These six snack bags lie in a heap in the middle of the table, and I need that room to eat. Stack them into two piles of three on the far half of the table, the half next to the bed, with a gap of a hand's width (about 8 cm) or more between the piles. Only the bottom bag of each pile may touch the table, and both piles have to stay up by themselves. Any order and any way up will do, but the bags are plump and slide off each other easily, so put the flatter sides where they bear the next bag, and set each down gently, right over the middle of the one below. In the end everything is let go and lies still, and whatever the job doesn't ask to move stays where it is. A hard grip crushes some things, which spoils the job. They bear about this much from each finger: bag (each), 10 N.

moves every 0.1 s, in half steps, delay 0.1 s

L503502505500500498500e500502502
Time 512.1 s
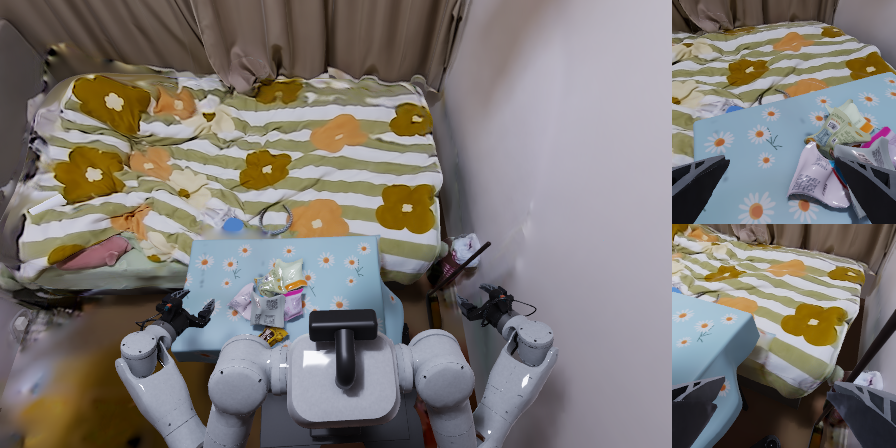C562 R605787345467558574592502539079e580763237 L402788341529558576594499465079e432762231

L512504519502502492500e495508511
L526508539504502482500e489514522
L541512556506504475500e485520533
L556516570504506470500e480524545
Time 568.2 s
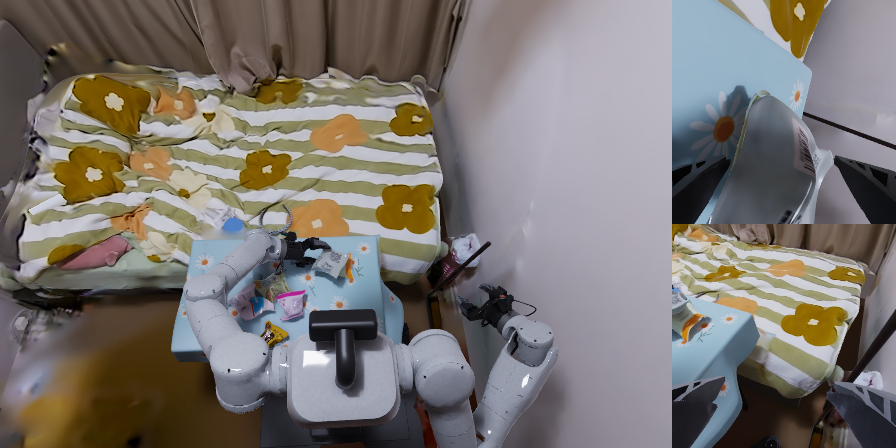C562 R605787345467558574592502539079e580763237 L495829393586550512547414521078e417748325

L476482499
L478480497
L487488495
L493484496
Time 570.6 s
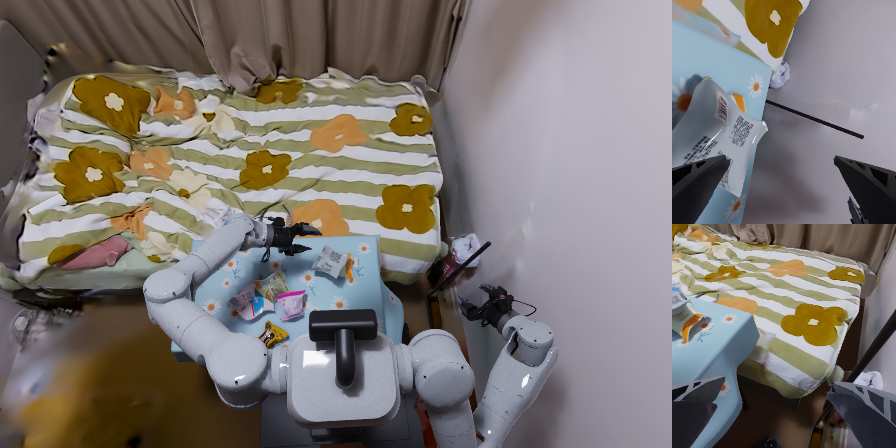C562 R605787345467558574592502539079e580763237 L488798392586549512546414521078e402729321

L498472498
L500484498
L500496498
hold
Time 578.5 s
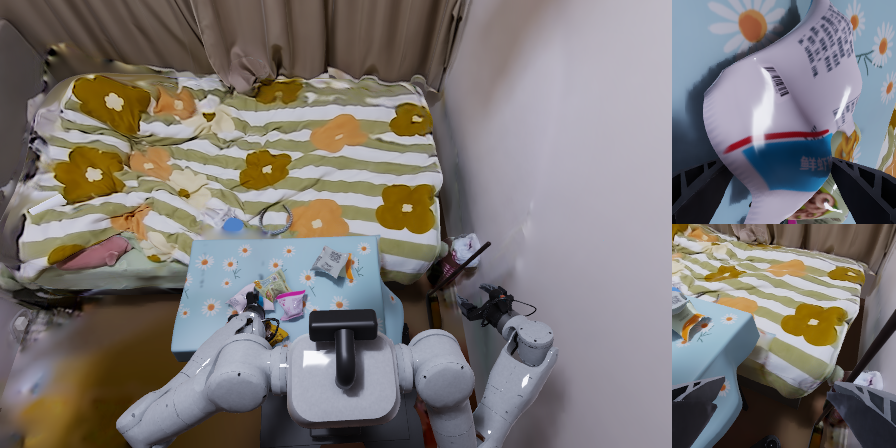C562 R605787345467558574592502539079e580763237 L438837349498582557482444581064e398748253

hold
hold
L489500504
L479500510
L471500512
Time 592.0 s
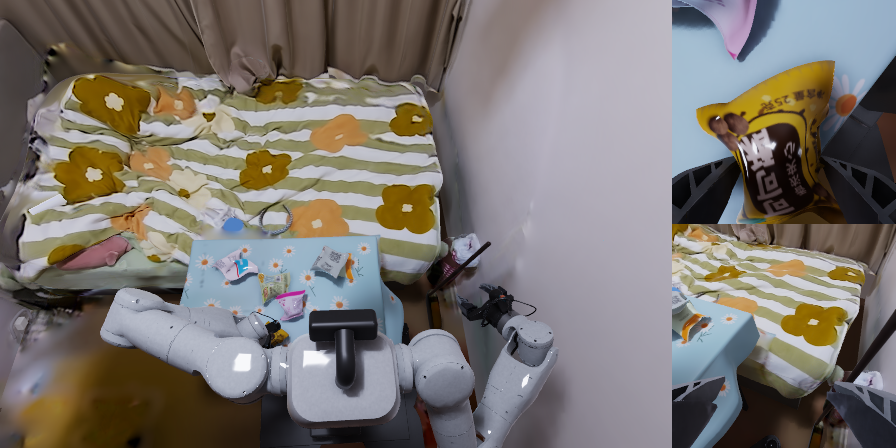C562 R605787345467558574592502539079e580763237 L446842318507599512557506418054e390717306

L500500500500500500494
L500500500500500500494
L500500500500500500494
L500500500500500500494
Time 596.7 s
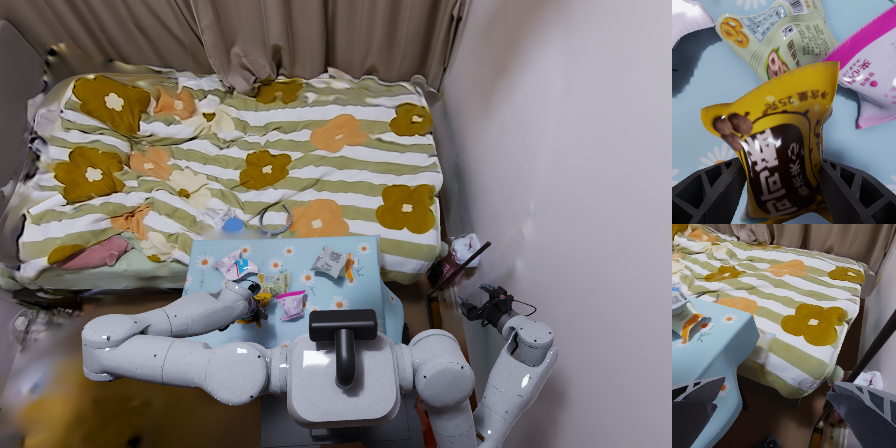C562 R605787345467558574592502539079e580763237 L433827346505597523593504463044e384713290

L456494597512444492500e506510522
L455492595510442490500e506514522
L455490593509440488500e506516522
L455490584507438487500e506518520
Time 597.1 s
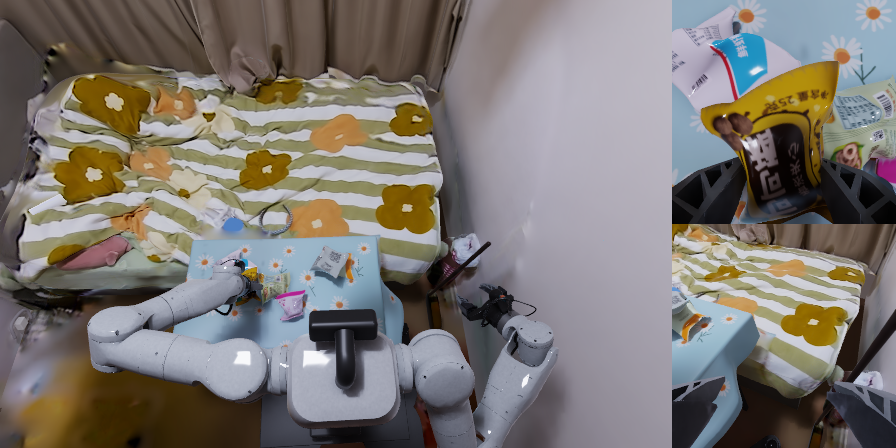C562 R605787345467558574592502539079e580763237 L425825365501595531600497505044e386716295

L459490575505436487500e506520518
L462492563503438484500e507522516
L466492554502440482500e507520514
L470496545500442484500e508520512
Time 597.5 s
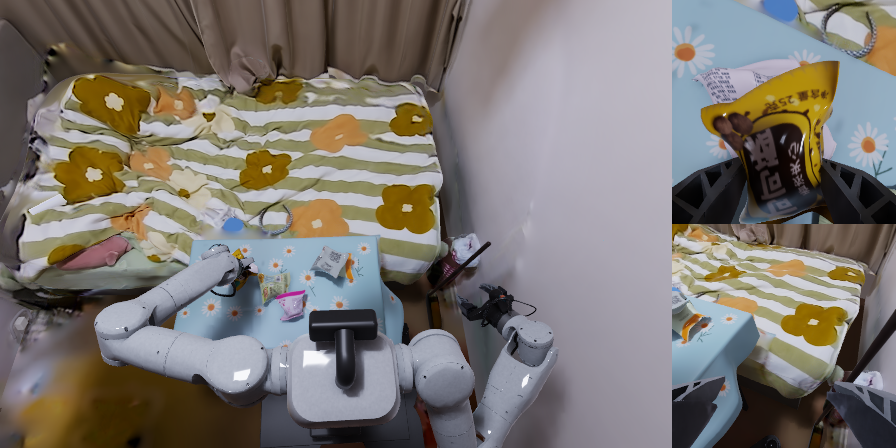C562 R605787345467558574592502539079e580763237 L417824378497595532586486549044e387719298

L476498536498446483500e508522512
L482500525496452481500e507520508
L484500517496456483500e505518505
L487500513495462485500e505516505
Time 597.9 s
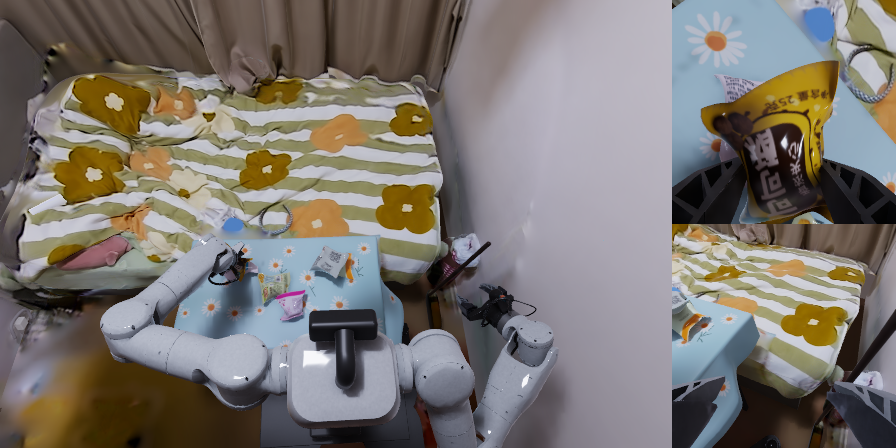C562 R605787345467558574592502539079e580763237 L413823383499596528561478576044e388723300

L494502509495472487500e503514505
L495502505496480491500e503510503
L497500503497488495500e502506502
Le500504500
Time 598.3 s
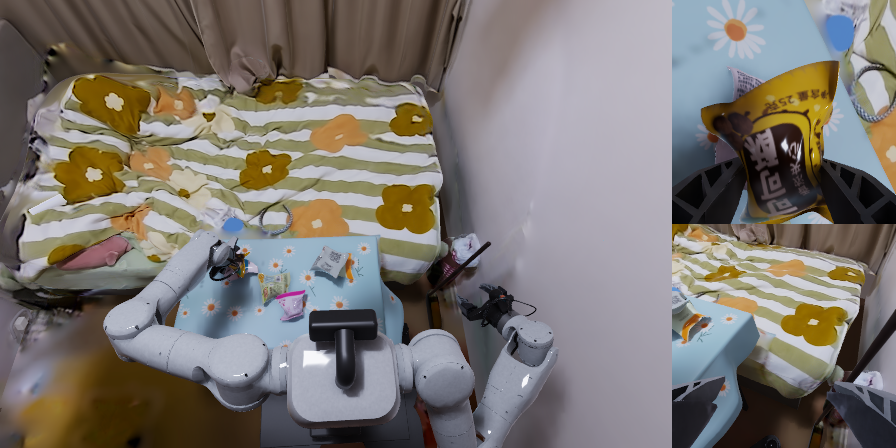C562 R605787345467558574592502539079e580763237 L412823384501597525547477585044e389725300

hold
hold
hold
hold
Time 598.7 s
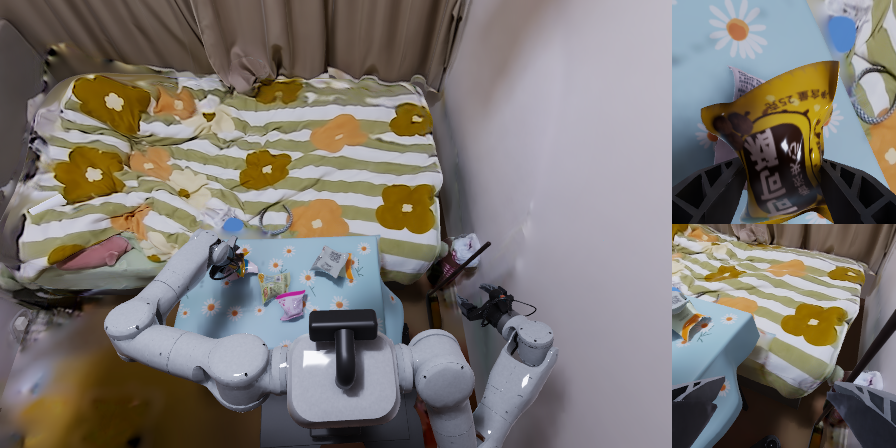C562 R605787345467558574592502539079e580763237 L412823384501597525546477586044e389726301

L500506500
L500510498498500502500
L500510498496500501500
L500510498
L500510500496498501500
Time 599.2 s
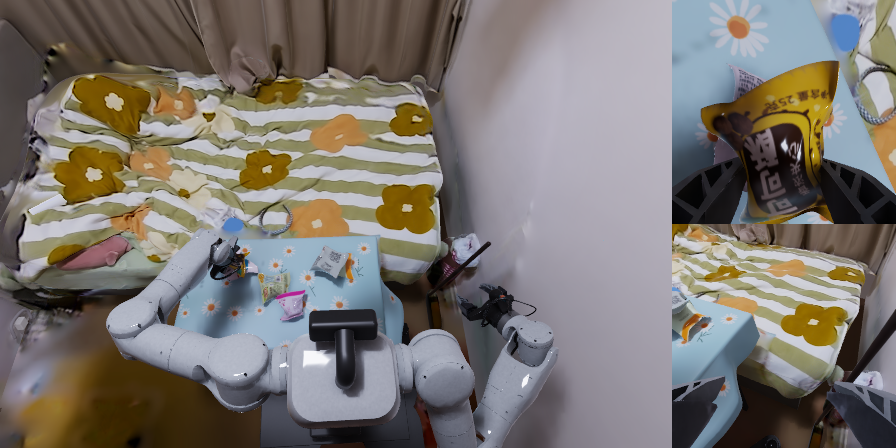C562 R605787345467558574592502539079e580763237 L412825384501597523546479586044e389726302

L500510498
L500510498498500502500
L498510498
L500510498
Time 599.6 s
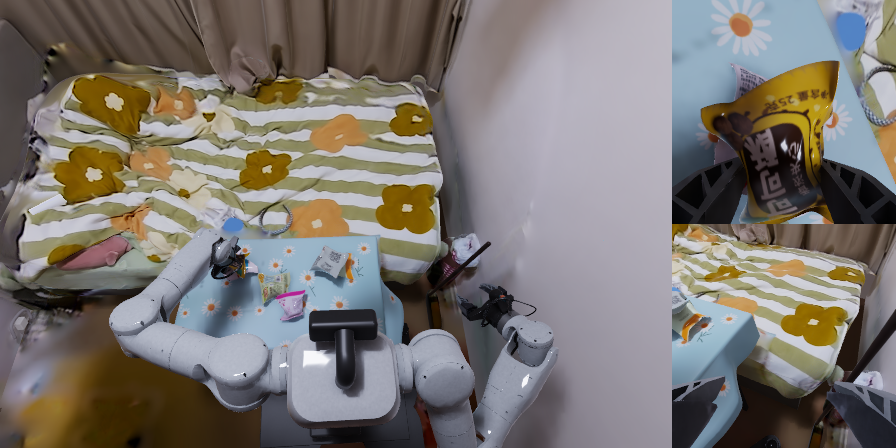C562 R605787345467558574592502539079e580763237 L412827384500598521546481587044e390727303

L498510500498500502500
L498510500e504516501
L500510500e504516499
L502508498
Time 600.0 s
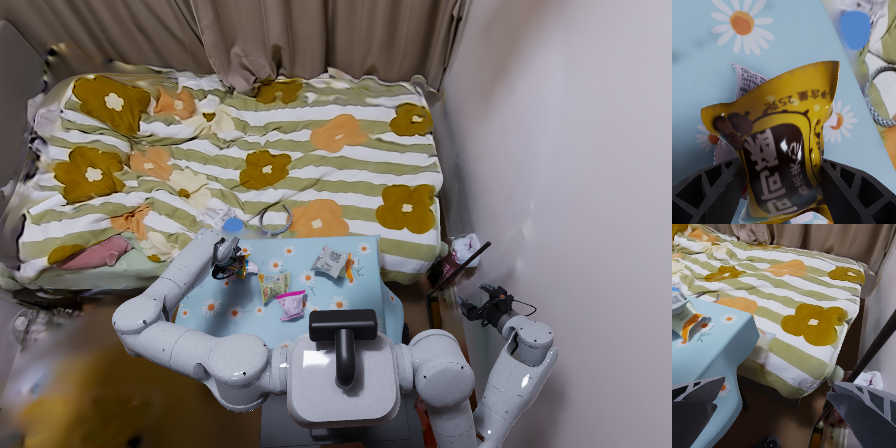C562 R605787345467558574592502539079e580763237 L412829384499598520546482587044e391729304

hold
hold
hold
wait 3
L500500500498500500528
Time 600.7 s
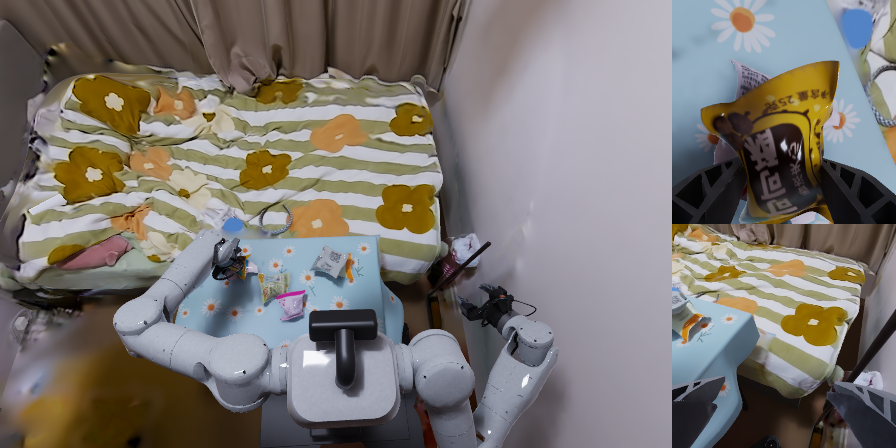C562 R605787345467558574592502539079e580763237 L412829384499598520546482587044e391730303

L500500500498500500528
L500500500500500500517
hold
hold
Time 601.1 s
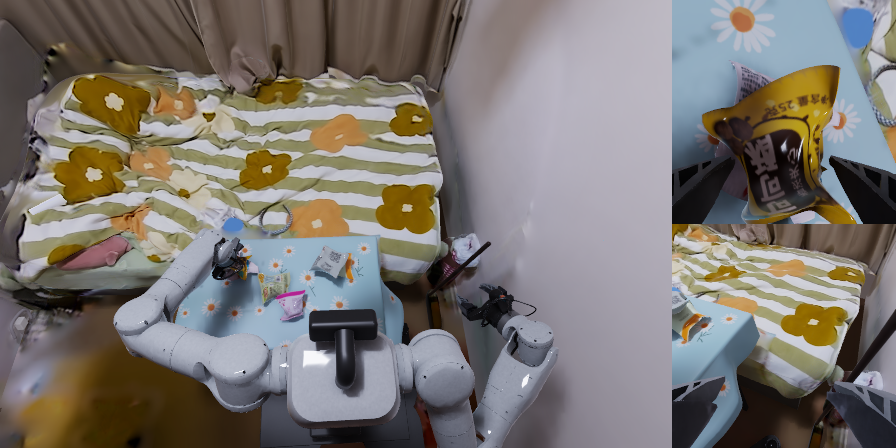C562 R605787345467558574592502539079e580763237 L412829384499598520546483587071e391730303

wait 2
L498488498
L499476496
L501468496
L502476498
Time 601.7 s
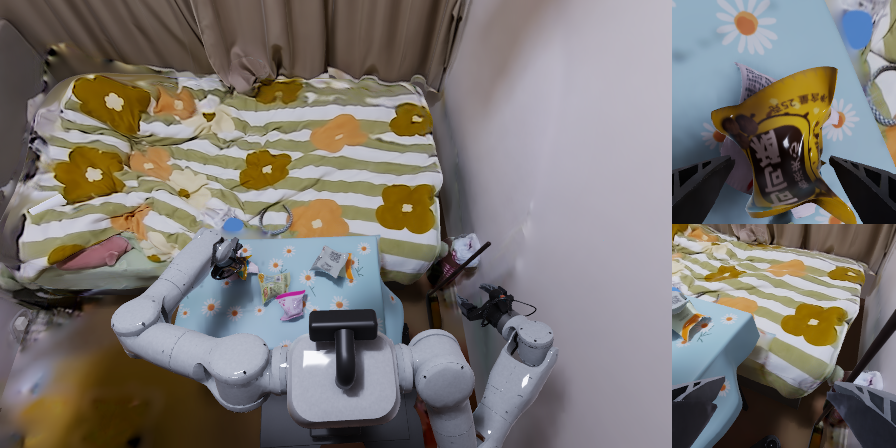C562 R605787345467558574592502539079e580763237 L412826383499598520546483587071e390728302

L503476497500500500508
L501474494500500500508
L501470496500500500505
L503470497
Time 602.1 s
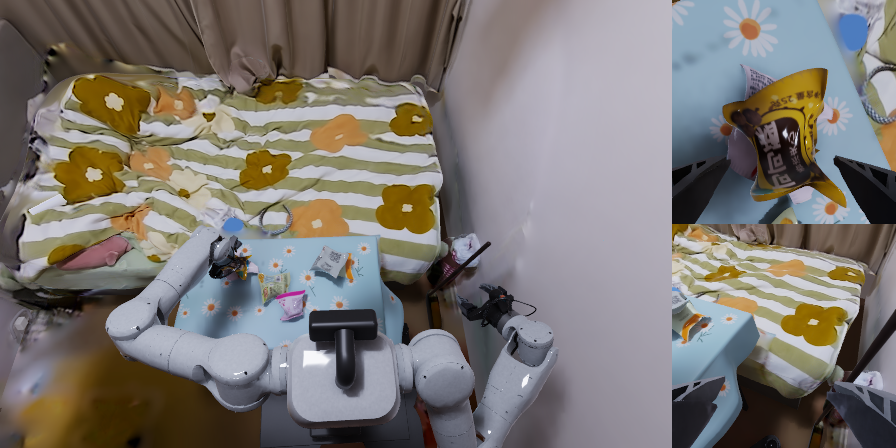C562 R605787345467558574592502539079e580763237 L412821382499598519546484587078e389726300

L503468497
L502476498
L502488500
hold
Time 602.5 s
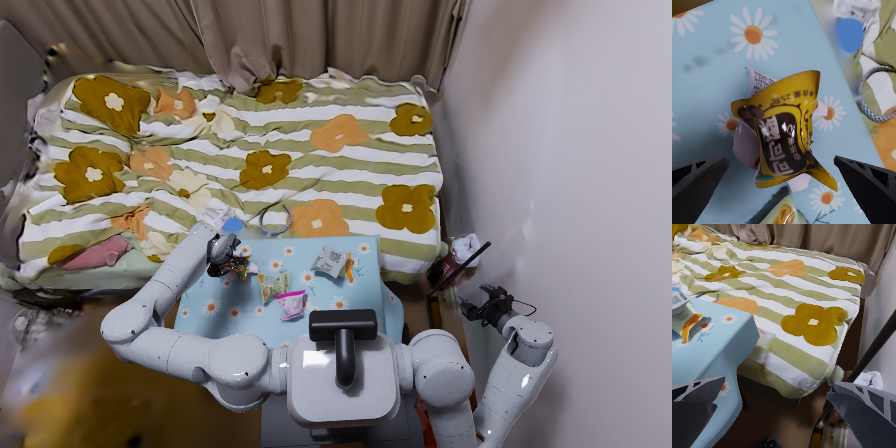C562 R605787345467558574592502539079e580763237 L412816382499598519546483587078e388725299

hold
hold
L506502499502502500500e500500500
L522508494501510504500e501500504
L544518485500522508500e504498511
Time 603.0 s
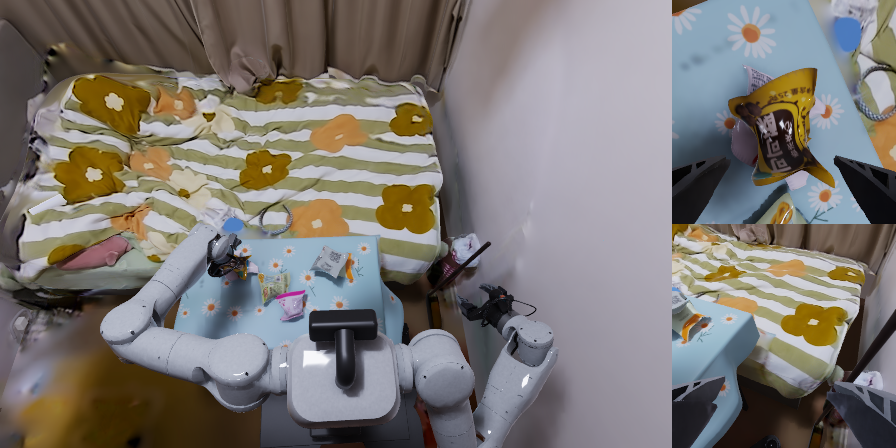C562 R605787345467558574592502539079e580763237 L413817381498598520548483586078e388724300

L570526478500532510500e506498520
L587530468501540513500e509496524
L599530458503548513500e511494527
L607530443504552511500e510490529
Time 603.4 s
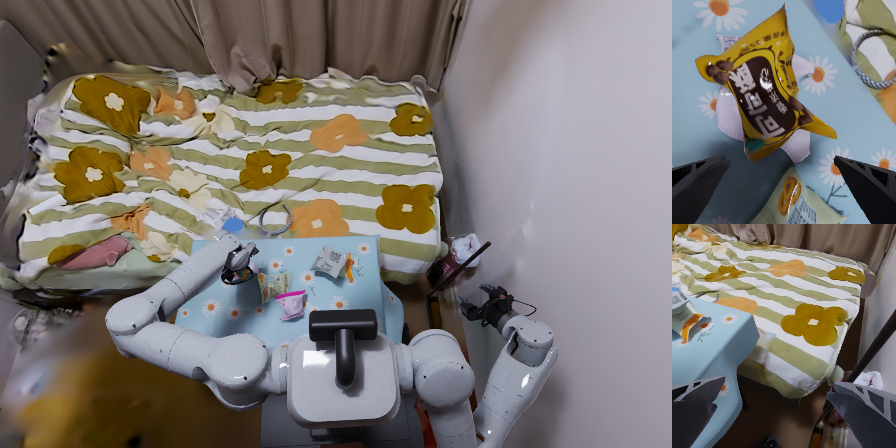C562 R605787345467558574592502539079e580763237 L429822376495597523570487570078e390724304

L609526432504554509500e512486531
L605520421505556507500e512484531
L601514414505556505500e512482529
L590508407503552503500e512480529
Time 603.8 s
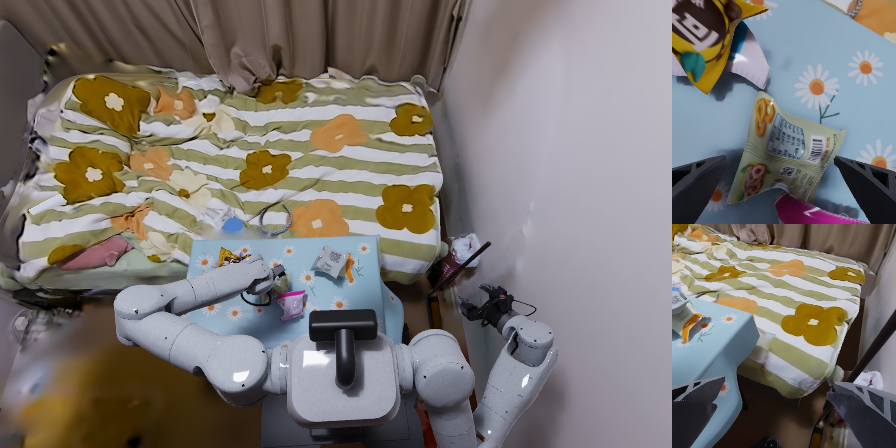C562 R605787345467558574592502539079e580763237 L450826362499596529592489538078e392721310

L578502404502548500500e511478525
L560498411500542498500e510478521
L548496422498532498500e509480516
L532496439500524498500e507486514
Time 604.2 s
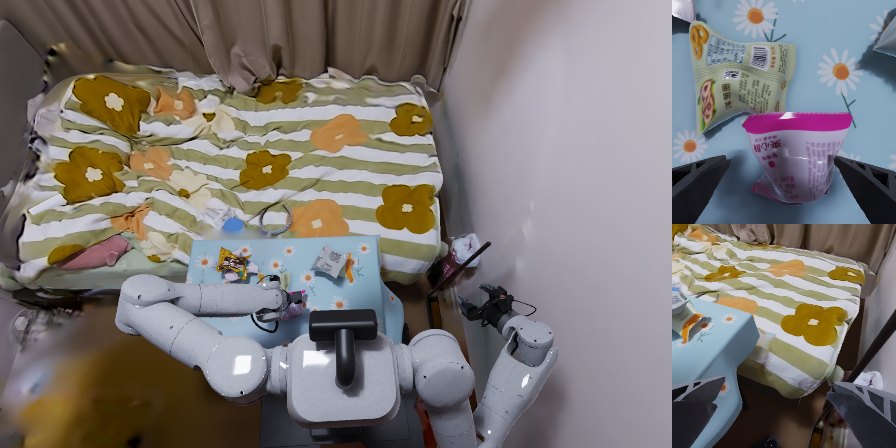C562 R605787345467558574592502539079e580763237 L463825345508595529599488510078e394717314

L521498462500516498500e504490509
L506500481498506500500e501496504
hold
hold
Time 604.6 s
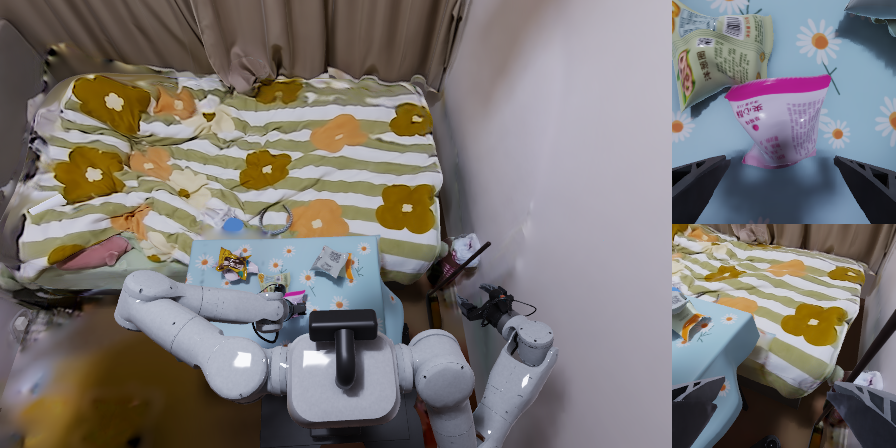C562 R605787345467558574592502539079e580763237 L465825341511595529599488504078e395716315

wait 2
L504512501
L505524505502502498500
L503530507
L501530504
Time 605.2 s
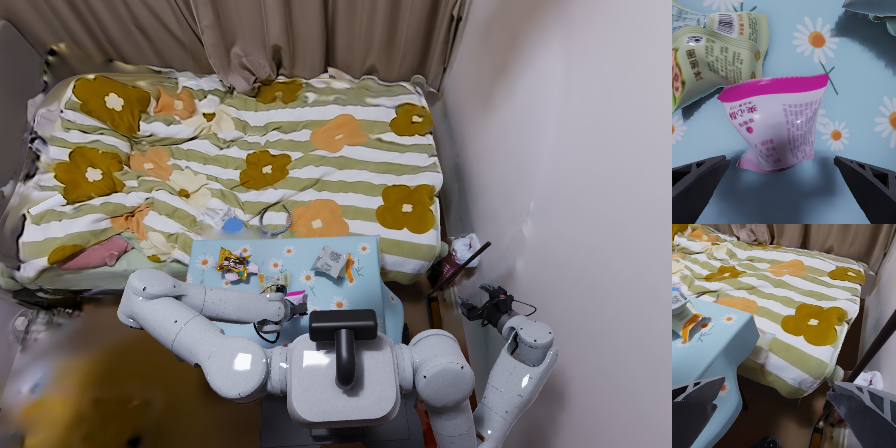C562 R605787345467558574592502539079e580763237 L466828341512595529599487502078e396717317

L502518502
L501516506
L502518509
L502520509
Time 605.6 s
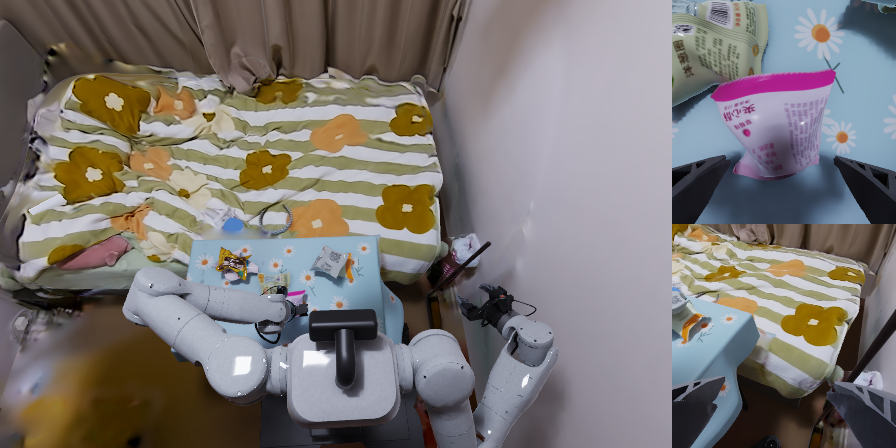C562 R605787345467558574592502539079e580763237 L467832342512595529599487502078e398719319

L503518507
L503516507
L501516506
L501512504
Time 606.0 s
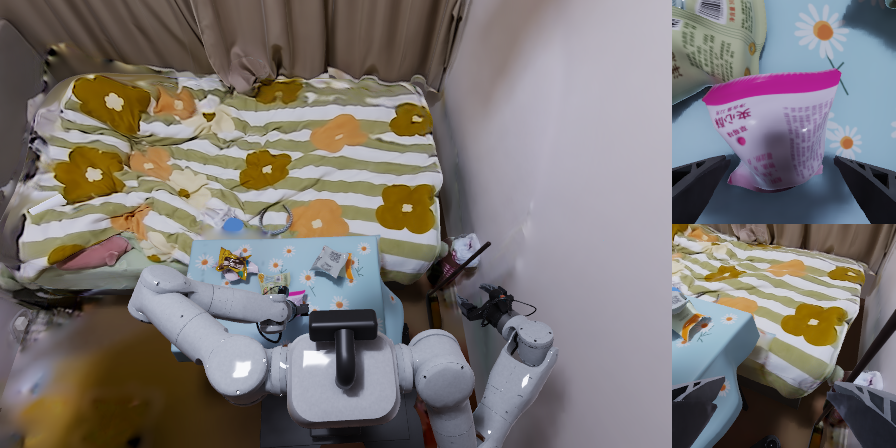C562 R605787345467558574592502539079e580763237 L467835343512595529599487502078e399721321

L501512504
L501512504
L501510504
L501510504
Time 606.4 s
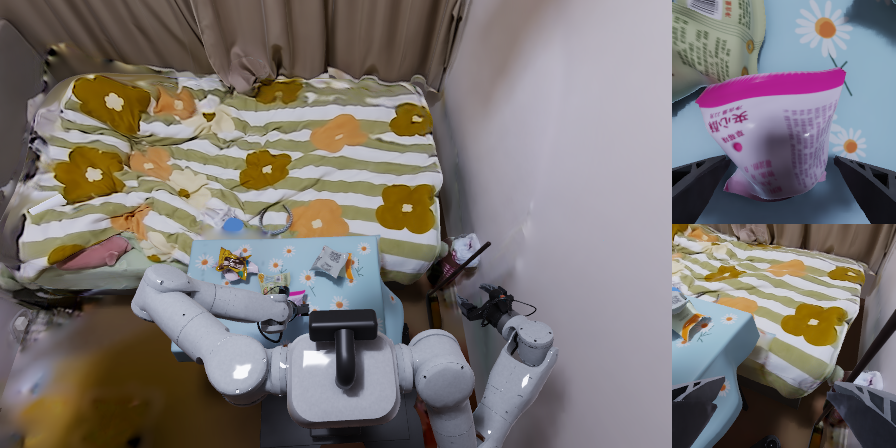C562 R605787345467558574592502539079e580763237 L467837343512595529599487502078e400722322

L501510504
L499510504
L501508504
L501508504
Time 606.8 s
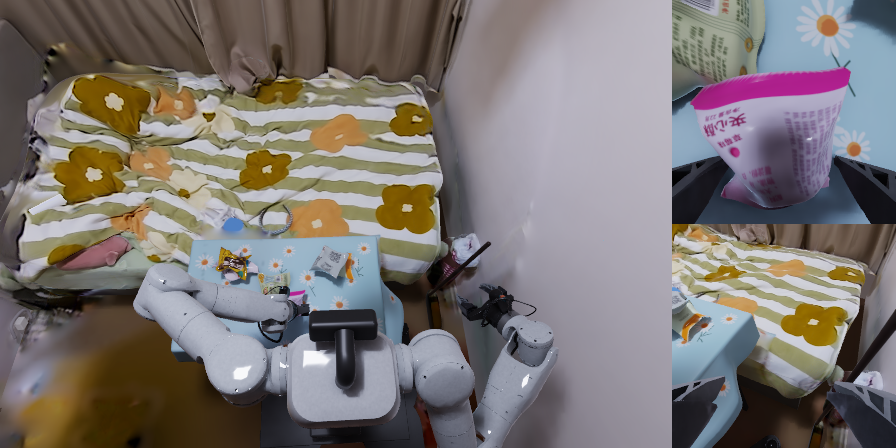C562 R605787345467558574592502539079e580763237 L467839344512595529599487502078e401723322

L501510504
L501510504
L501510504
L501508504
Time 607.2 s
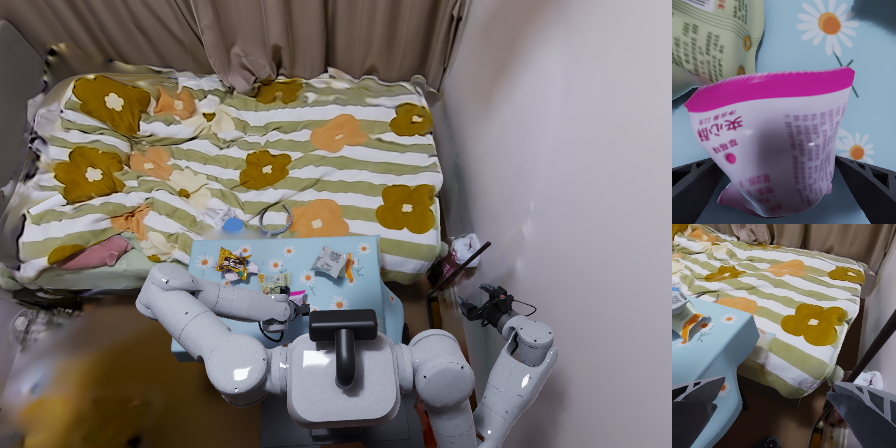C562 R605787345467558574592502539079e580763237 L468841345512595529599487502078e402724323

L501508504
L502506502502500498495
L500504502502500498495
L498502500500500500493
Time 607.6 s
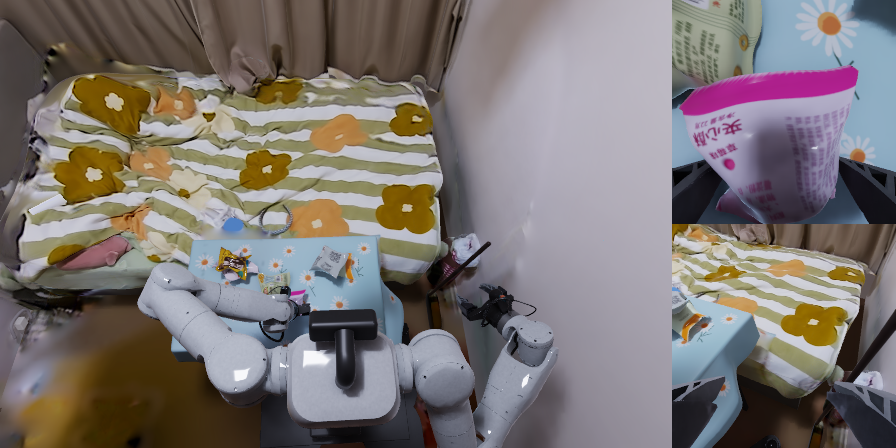C562 R605787345467558574592502539079e580763237 L468841345513594530599486502074e402725323

L498502500500500502493
L498500502500500500493
L498500502500500500493
L498500502500500500493
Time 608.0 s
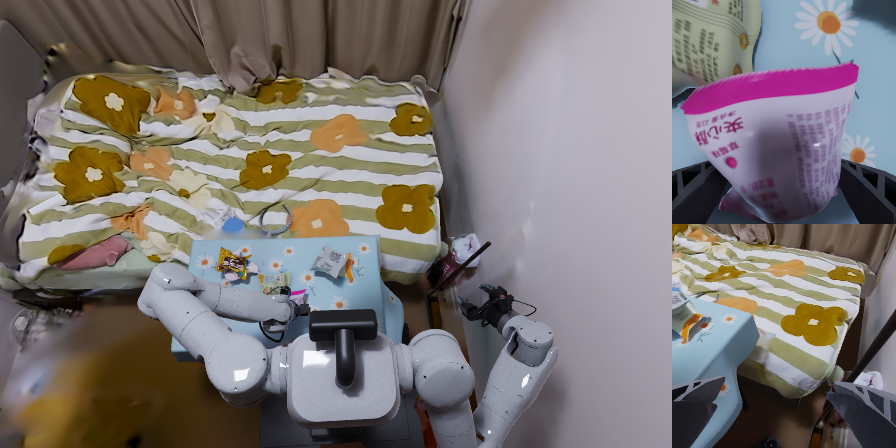C562 R605787345467558574592502539079e580763237 L468841345513595530599486502065e402725323

L500500502500500500493
L500500502500500500493
L500500502500500500495
L500500500500500500495
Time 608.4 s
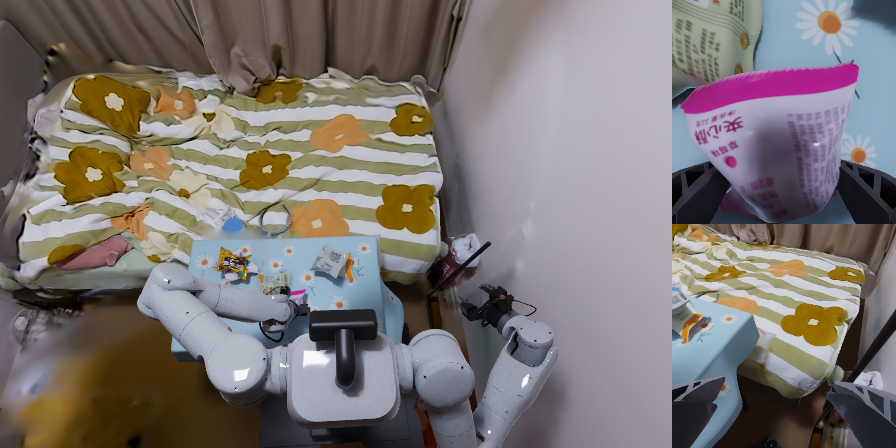C562 R605787345467558574592502539079e580763237 L468842345513595530599486502064e402725323

L500500500500500500507
hold
hold
hold
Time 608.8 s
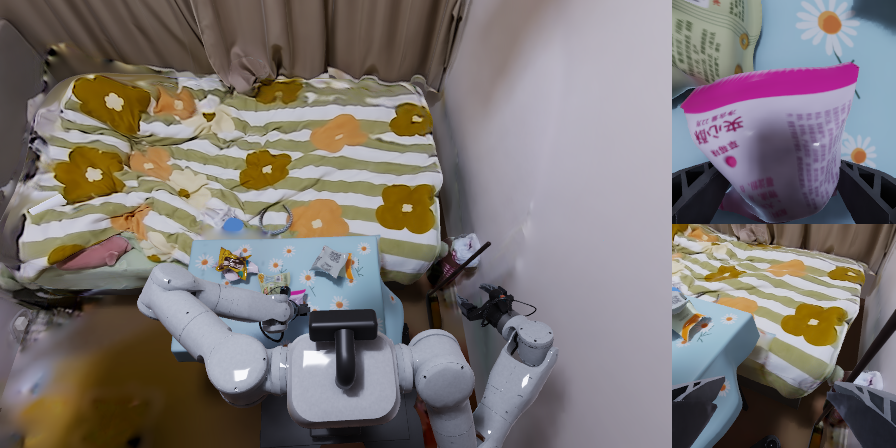C562 R605787345467558574592502539079e580763237 L468842345513595530599486502064e402724323

L500488500
L500476500
L502470498
L502468498
L502470498
